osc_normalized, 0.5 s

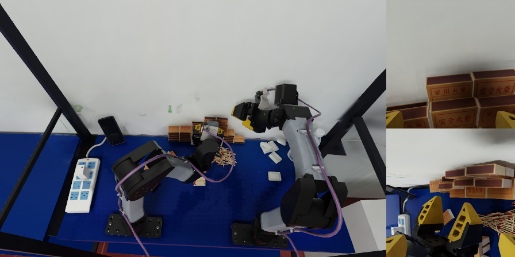R 356 -131 250, 42 65 -63, 2 -70 -71, 67. L 368 -25 151, 98 -10 -15, -11 -99 -3, 66. Camera -133 26 881, 56 2 -83, 7 -100 3

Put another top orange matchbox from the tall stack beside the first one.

[0.000, 0.000, 0.000, 0.000, 0.000, 0.000, -0.41, 0.012, -0.005, 0.003, -0.001, 0.007, 0.004, -0.45]
